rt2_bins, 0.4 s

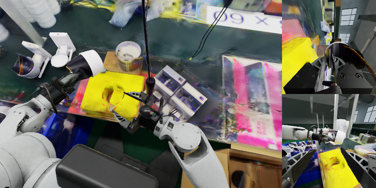R 259 111 275, 16 97 -18, 99 -16 -1, 82. L 319 350 214, 96 -20 -19, 20 0 98, 16. Camera 115 -32 818, 35 14 -93, 38 -92 0

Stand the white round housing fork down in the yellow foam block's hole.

0 135 146 129 128 128 128 0 125 115 128 115 119 134 255
